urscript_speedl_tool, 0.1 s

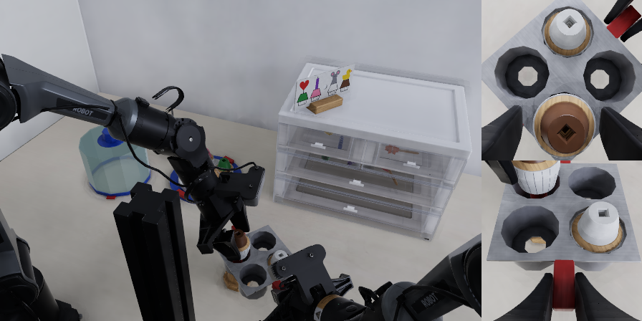R 69 582 382, -38 64 67, 87 -1 49, 15. L -5 545 463, 39 91 -10, -26 0 -97, 56. Camera 657, 0 62 78, 100 0 0

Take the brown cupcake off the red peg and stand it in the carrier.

speedl(in_tool([0.000, 0.000, 0.000, 0.00, 0.00, 0.00]), a=5) # right
rq_move(255) # right
speedl(in_tool([0.000, 0.000, 0.000, -0.01, 0.01, 0.05]), a=5) # left
rq_move(121) # left
